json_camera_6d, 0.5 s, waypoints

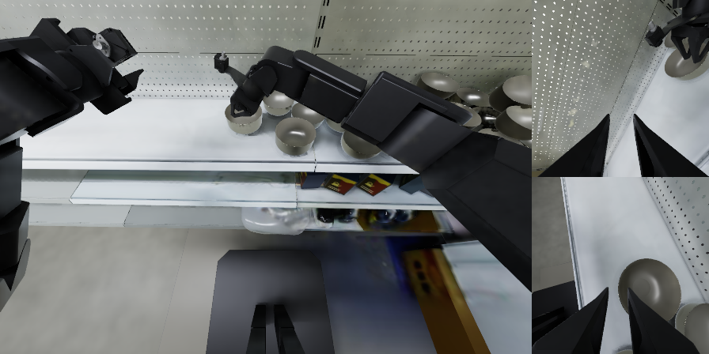R -88 -197 468, -60 21 77, 30 -83 46, 27. L -248 -208 283, 16 -72 67, 37 68 64, 33. Base. Camera 428, 0 -49 -87
{"right": {"position": [-0.088, -0.197, 0.468], "rotation": [-0.742, -0.508, -0.436, 0.300, -0.835, 0.462], "gripper": 0.027}, "left": {"position": [-0.248, -0.208, 0.283], "rotation": [0.914, -0.149, -0.377, 0.372, 0.676, 0.636], "gripper": 0.033}, "base": [0.000, 0.000, 0.000]}

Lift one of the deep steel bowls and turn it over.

{"right": {"position": [-0.102, -0.200, 0.476], "rotation": [-0.751, -0.493, -0.439, 0.278, -0.839, 0.467], "gripper": 0.028}, "left": {"position": [-0.248, -0.208, 0.284], "rotation": [0.914, -0.150, -0.377, 0.373, 0.676, 0.636], "gripper": 0.033}, "base": [0.000, 0.000, 0.000]}
